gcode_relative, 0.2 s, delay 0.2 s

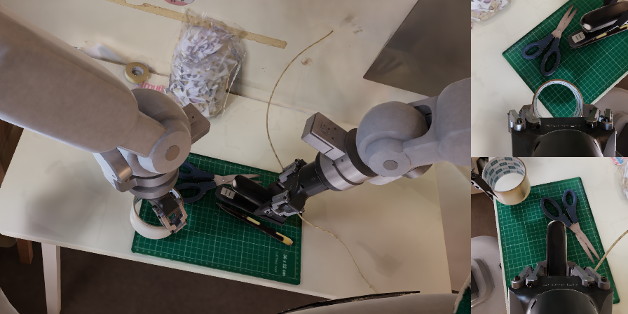R 377 -147 63, 16 30 -94, 88 -48 -1, 31. L 371 40 72, 14 -21 -97, -83 -56 0, 79. Camera 7 191 846, 48 -32 -81, -18 -95 27

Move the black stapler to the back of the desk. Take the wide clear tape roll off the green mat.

T1 G91 G1 X12.6 Y-17.6 Z-0.4 A-0.1 B-0.1 C0.8 S0.0
T2 G91 G1 X4.5 Y11.2 Z-0.7 A0.1 B-0.1 C-1.3 S68.2
